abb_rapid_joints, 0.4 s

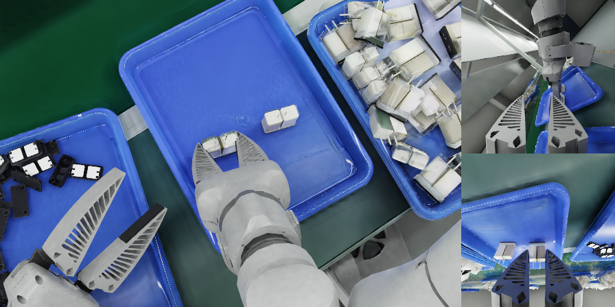R joints 20 1 -137 -111 -12 -49 57, 551 -8 55, 63 -16 -76, 26 96 1, 43. L joints 22 58 109 -57 -4 -73 17, 534 115 161, 37 -93 -7, -60 -19 -77, 67. Camera 416 63 767, 17 -11 -98, -54 -84 0
T_ROB_R: MoveAbsJ [20.2,1.3,-137.2,-110.7,-11.7,-49.2,56.8], vmax, fine, tool0;
T_ROB_R: g_MoveTo 43.0;
T_ROB_L: MoveAbsJ [21.7,58.0,109.1,-57.0,-4.4,-73.3,17.2], vmax, fine, tool0;
T_ROB_L: g_MoveTo 66.8;

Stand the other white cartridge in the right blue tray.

T_ROB_R: MoveAbsJ [19.9,1.8,-137.6,-110.5,-11.8,-49.5,56.5], vmax, fine, tool0;
T_ROB_R: g_MoveTo 0.0;
T_ROB_L: MoveAbsJ [21.7,58.0,109.1,-56.9,-4.4,-73.3,17.2], vmax, fine, tool0;
T_ROB_L: g_MoveTo 66.0;
